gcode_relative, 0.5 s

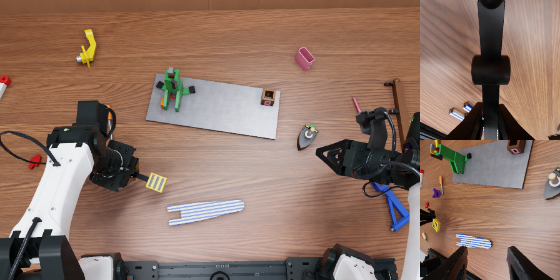R 232 -215 216, 41 59 -69, 6 -77 -63, 38. L 231 208 86, 0 -28 -96, 92 -37 11, 12. Camera 27 32 912, 33 -1 -95, -2 -100 0

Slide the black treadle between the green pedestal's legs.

T1 G91 G1 X-9.5 Y24.2 Z-4.0 A10.2 B0.0 C2.1 S38.0
T2 G91 G1 X13.9 Y-69.1 Z16.3 A-4.9 B-3.2 C-10.2 S0.0
